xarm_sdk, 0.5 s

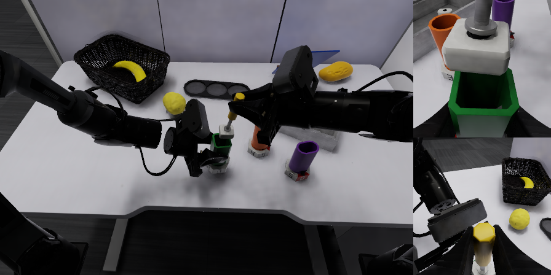R 228 -21 242, 39 88 -27, 92 -39 6, 16. L 238 6 87, 21 -84 -50, -98 -20 -7, 39. Camera -93 16 536, 63 4 -77, 5 -100 -1
right.set_servo_cartesian([227.7, -21.4, 241.5, 167.4, -74.1, 79.0])
right.set_gripper_position(132)
left.set_servo_cartesian([237.9, 6.3, 87.4, -171.6, -59.5, -85.5])
left.set_gripper_position(331)

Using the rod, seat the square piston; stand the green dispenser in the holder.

right.set_servo_cartesian([224.5, -16.4, 246.8, 162.8, -76.7, 84.9])
right.set_gripper_position(0)
left.set_servo_cartesian([238.1, 5.5, 88.8, -171.6, -59.8, -85.7])
left.set_gripper_position(0)
